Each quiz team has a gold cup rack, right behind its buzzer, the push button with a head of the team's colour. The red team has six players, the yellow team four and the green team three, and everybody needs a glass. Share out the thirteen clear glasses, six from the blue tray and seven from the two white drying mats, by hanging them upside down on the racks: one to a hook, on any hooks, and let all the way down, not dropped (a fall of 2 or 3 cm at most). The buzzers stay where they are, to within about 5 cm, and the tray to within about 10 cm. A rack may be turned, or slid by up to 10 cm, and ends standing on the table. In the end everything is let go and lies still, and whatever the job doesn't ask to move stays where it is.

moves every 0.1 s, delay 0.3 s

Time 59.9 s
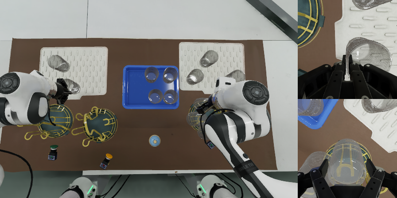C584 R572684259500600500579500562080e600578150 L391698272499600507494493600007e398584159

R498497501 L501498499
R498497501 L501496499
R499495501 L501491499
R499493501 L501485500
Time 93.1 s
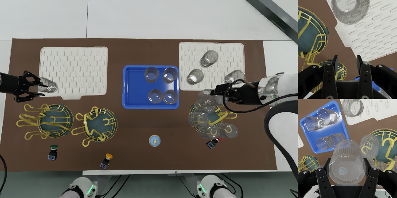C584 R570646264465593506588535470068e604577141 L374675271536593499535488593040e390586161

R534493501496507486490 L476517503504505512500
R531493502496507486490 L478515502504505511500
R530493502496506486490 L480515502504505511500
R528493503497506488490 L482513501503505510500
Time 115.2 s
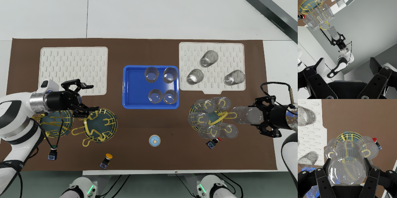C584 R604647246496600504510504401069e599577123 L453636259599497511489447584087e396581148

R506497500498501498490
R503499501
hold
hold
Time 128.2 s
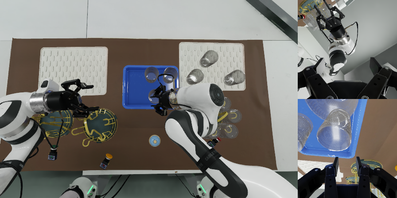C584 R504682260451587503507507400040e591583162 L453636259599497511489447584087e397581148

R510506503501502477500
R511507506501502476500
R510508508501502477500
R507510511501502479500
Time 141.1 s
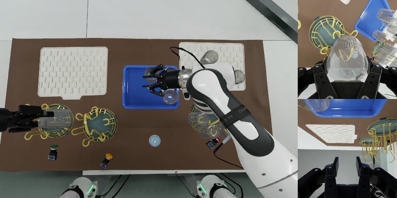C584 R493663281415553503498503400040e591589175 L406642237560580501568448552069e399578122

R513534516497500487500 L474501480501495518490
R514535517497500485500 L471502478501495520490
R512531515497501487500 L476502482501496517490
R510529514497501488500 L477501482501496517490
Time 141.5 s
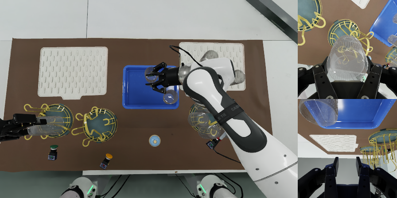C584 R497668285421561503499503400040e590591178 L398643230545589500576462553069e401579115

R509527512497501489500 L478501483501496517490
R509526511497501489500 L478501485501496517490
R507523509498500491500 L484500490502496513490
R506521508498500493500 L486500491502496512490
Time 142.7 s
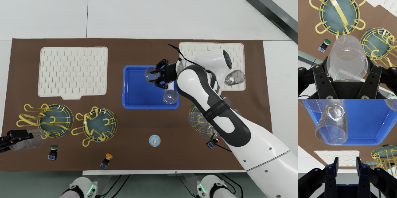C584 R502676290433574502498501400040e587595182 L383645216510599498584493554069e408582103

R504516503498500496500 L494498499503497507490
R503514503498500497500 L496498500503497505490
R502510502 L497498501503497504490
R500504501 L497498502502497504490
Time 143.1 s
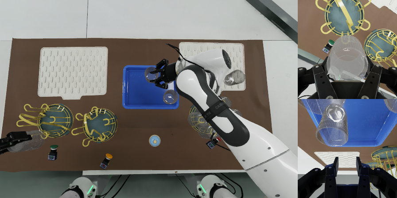C584 R502677291435576502498501400040e587595183 L381645215505600497584497554069e409583102

L497498502502497504490
R500497499 L497498503502497504490
R500497498 L498498502502497503490
R500498497
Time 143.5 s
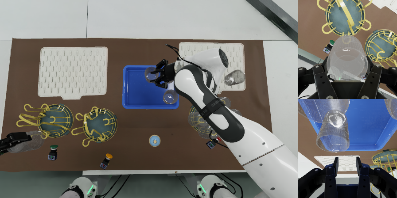C584 R503681292436577501498500400040e586597184 L381645214504600498584498554069e410583101

R501499497
R501499497
R501499497
R501499497
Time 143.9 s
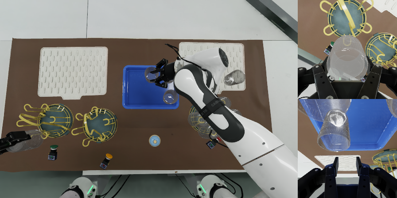C584 R502681292436577501498500400040e586597185 L380645215501600499582500557069e411584101

R501499498
R501499498
R501499498
R501499498
R501499498
R501499498
R501499498
R501500498
R501500498
R502501498
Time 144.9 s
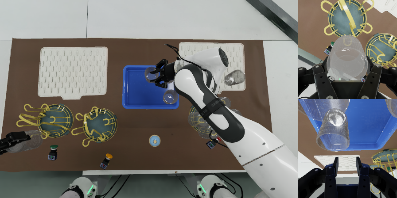C584 R502680292436577501499500400040e586597184 L380645215500600500582500557069e412584100

R502501498
R502501499
hold
hold
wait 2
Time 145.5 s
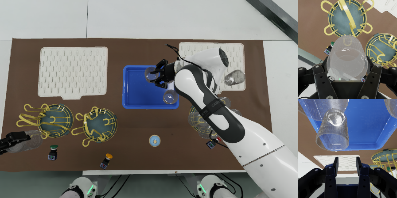C584 R502680291436577501499500400040e586596184 L380645215500600500582500557069e412584100

hold
hold
hold
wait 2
R499501500500500497500 L501504501
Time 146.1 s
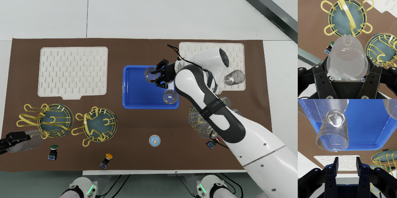C584 R503680291436577501498500400040e587596184 L380645215500600499582500557069e412584100

R499502500500500495500 L501509500
R499503500501500488500 L501518500
R497503500501500483500 L502527499
R495503502502500479500 L502533497
R493502504503500478500 L503535496
R493504505503500477500 L503534496
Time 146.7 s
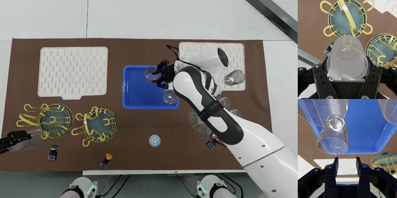C584 R505682291442582501499500400040e586596184 L379647216501600499582500557069e411584101

R494506507502500477500 L503532496
R495507509502500477500 L503532496
R494509512502500477500 L503532496
R493517514502500478500 L503535496500500499490
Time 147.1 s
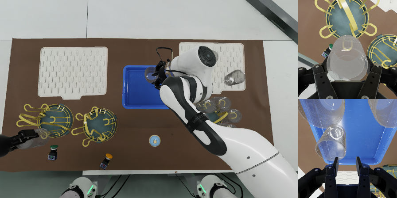C584 R505683289463593503499503400040e581596182 L379657216501600499582500557069e411584101

R491523514502500479500 L503537496
R490532514502500483500 L504538496
R490537514502500486500 L504539496
R491536513502500491500 L505536496
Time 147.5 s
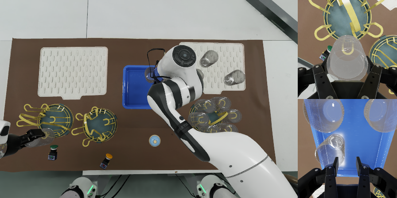C584 R507684288486599505500505400040e576598182 L379666215500600499582500557069e411583101

R492533512501500495500 L505533496
R492525512501500497500 L505525496
R491518512 L504519497
R490512512503500499500 L504511497500500499519
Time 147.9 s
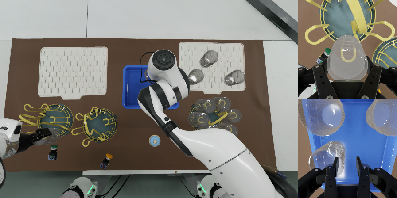C584 R507693288499600506501506400040e570604184 L380677215500600499582500557069e410583103

R490508512503499499500 L504506498500500499519
R490507512503499499500 L504503498500500499519
R490506511503499500500 L504503499501500499514
R489506511503499500500 L504503498
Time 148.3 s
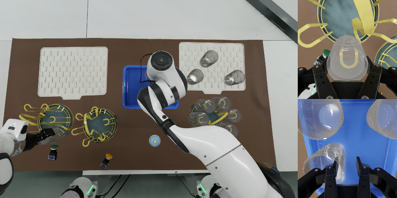C584 R507697289500600504500504400040e569605186 L380682214501600498583501556071e409582104

R489506511503499500500 L504503498
R491506509 L504503497
R493505507 L504503497
R496503505 L503502497
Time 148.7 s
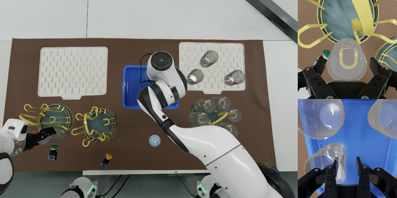C584 R507698289500600505500505400040e569606186 L380682215500600499583500556087e409582104

R499500503 L502501498
R501498501
R502498500 L499499499
R502498498 L498498498
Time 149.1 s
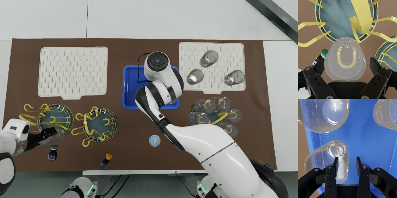C584 R504700291500600507502507400040e567608187 L381683214501600498583500556087e410582104

R501499497 L498496498
R501499497 L499494498
R501499497499501500460 L500487499
R501499497499501500460 L501481498
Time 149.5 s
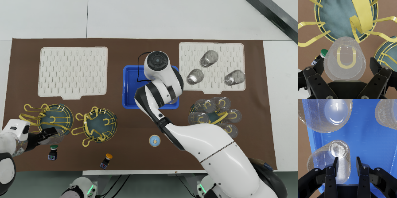C584 R504699292500600508501508400040e567609187 L381683214502600499582499557087e410582104

R501499497499500500461 L501472498
R501499497499500500476 L501463498
R501499497499500500491 L501455499
R501499497499500500493 L500451499
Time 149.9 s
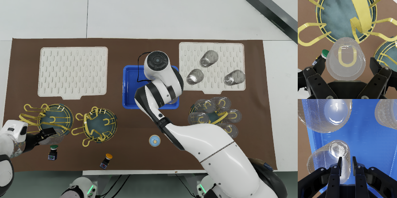C584 R504699292500600508501508400017e567609187 L380681214501600501582499557087e411583102

R501497497499500500493 L504451502498500497500
R501496497499500500493 L508453504498501495500
R501491497 L518458510499502491500
R501486497 L525462515500503487500
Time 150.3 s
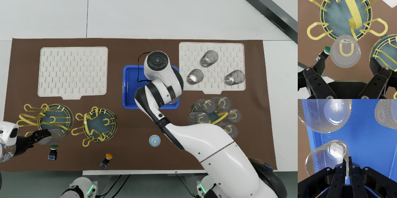C584 R504699292500600508501508400007e567609187 L381671214501600501583499556087e412584099

R501485498 L523472514500503488500
R498478497501500503493 L527478516500504487500
R497473495501500505493 L532481520499504486500
R496472493500500506493 L533484521499504486500
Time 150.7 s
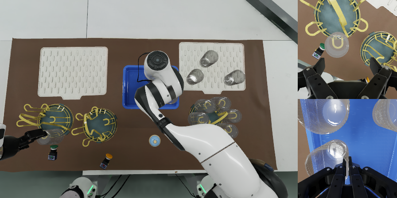C584 R505699291501600507501507400007e567608187 L387658217508600505583491555087e412585098

R493467485499500511493 L535486524499504486500
R489464478498500516493 L537487526499505485500
R489466476498499518493 L533490524498505486500
R487463474500498520493 L532490525499505486500
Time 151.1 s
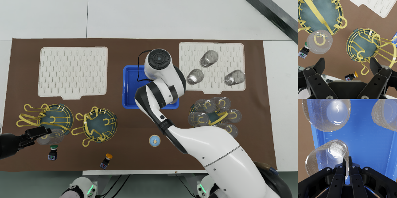C584 R504692291499600508501508400007e569606185 L396652221520598509583478552087e410584098

R485462472500498522493 L533490527499504486500
R485465472501498521493 L530491526499504487500
R484464470501498522493 L532491528500504486500
R483463469501499523493 L535491530501505485500
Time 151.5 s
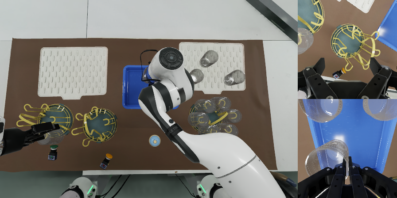C584 R500683286485599506498506400007e573599181 L407649226533594511581466547087e407583101

R486469474501499520493 L529493527501504487500
R485469474502499522493 L530493528501504486500
R482469474502499524493 L534492529501505484500
R487477481502499519493 L525494525500504488500
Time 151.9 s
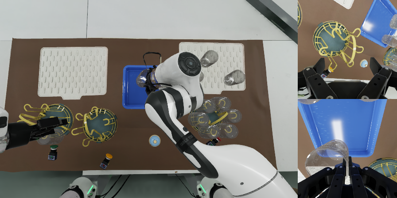C584 R495673278466594504498503400007e579592175 L418646232546588513577453543087e405582105

R487477482503500520493 L526495526501504487500
R483475482503501522493 L529494527501505486500
R479472483503501526493 L533493528502506483500
R479470483503501527493 L534493529502506482500
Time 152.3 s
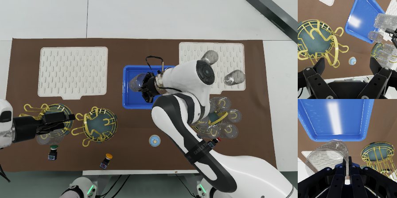C584 R489666272450586502498501400007e583588169 L426643237557581514572442539087e402580108

R480469486503502527493 L532495529503506482500
R480469489503502527493 L530496529503506482500
R480469493503502527493 L527497527503506482500
R480470496503503527493 L525497525502506482500
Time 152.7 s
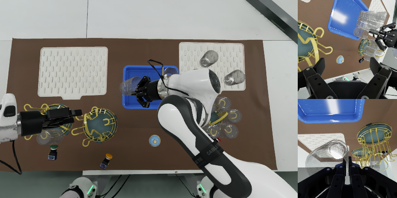C584 R481659266429570500499499400007e585585165 L437640242571568516562428531087e400579114

R480469499502503527493 L523497523502507482500
R479469500502502527493 L523497521502507481500
R479469502502501527493 L521497519502508481500
R479471506502502528493 L520498518502508481500
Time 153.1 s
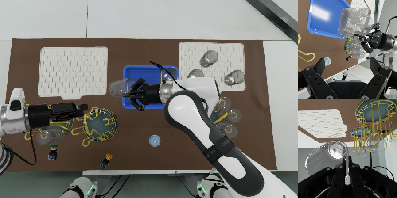C584 R473651263412548501498498400007e586585164 L444638248583552517548416524087e398578120

R481475509501502527493 L518499516503508481500
R483480511501502526493 L517500516503508481500
R488484512501502521493 L515500515503508482500
R491487513502503517493 L514501514503509482500
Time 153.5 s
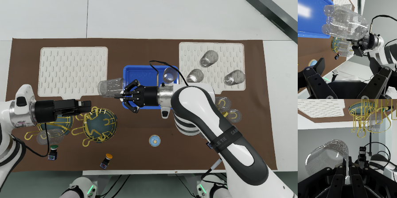C584 R465642260403524500499496400007e586585165 L450635251593534515532407516087e397578127

R495489513502503511493 L512501515503509483500
R497489513502503508493 L511503516502508483500
R499489513502503506493 L508505520501507487500
R499489513503503505493 L507507522500506490500
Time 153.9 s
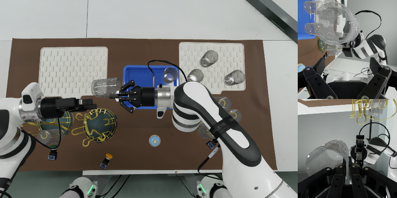C584 R461639260400507499500494400007e585587169 L454634253598515512514401508087e397578135

R500490513503503505493 L505507526499505494500
R500491513502503505493 L503508530499505497500
R500494511502503504493 L502508530498505498500
R499497508501502503493 L502508529498505499500
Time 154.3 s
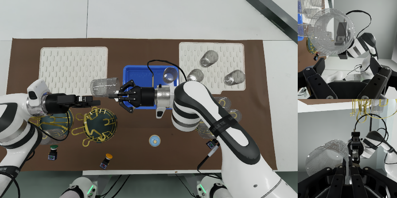C584 R461638260400505499500494400007e585587169 L455633257600502509501400504087e396580143

R498500504 L503509526498505499500
R498500501 L503510521497504499500
L503510518497504499500
L503509515497504499500
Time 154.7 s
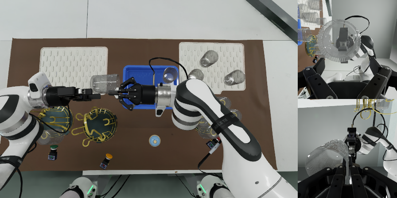C584 R461636263400501502498496400007e585588170 L454633263600500509500400503087e397581150

L503509515497504499500
L503508514497504500500
L502509514497504500500
L502509514497504500500
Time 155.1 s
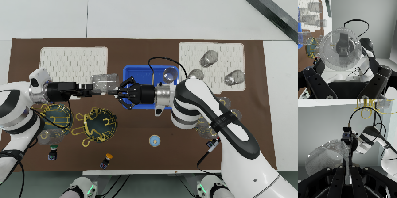C584 R461637264400500502498496400007e585588171 L454634267600500509500400502087e397582154

L503510511496504499500
L503509509496504499500
L503509507496504499500
L503509506496504500500
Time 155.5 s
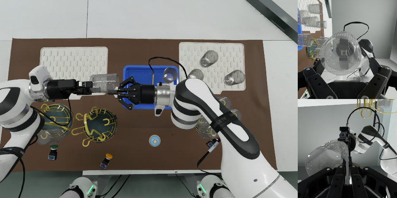C584 R461636264400500502498496400007e585588171 L454634269600500509500400502087e397583156

L503508506496504500500
L503508506496504500500
L503509506496504500500
L503508505497503500500
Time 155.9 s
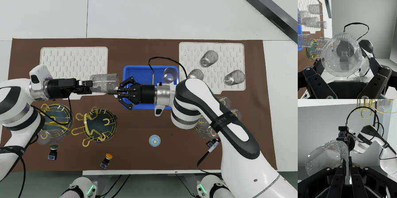C584 R461636264400500502498496400007e585588171 L454634270600500509500400502087e397584157

L503506503498502501500
L501503500
L500499498
L498497496
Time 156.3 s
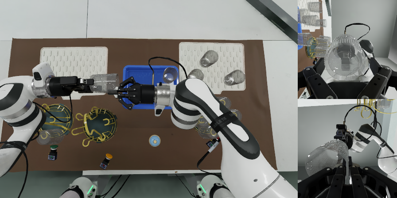C584 R461636264400500502498496400007e585588171 L454636272600499506499400505087e397585160

L498498495
L498499495
L499499495
L499499495
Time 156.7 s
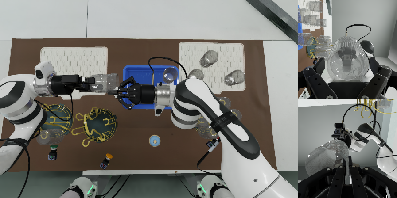C584 R461636264400500502498496400007e585588171 L455636273600499505499400505087e397586162

L500500495
L500501496
L500502497
L500503498
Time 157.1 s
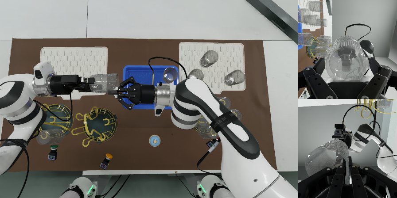C584 R461636264400500502498496400007e585588171 L455636272600500505499400505087e397585162

L500502499
L500502500
L500501500
L500500501
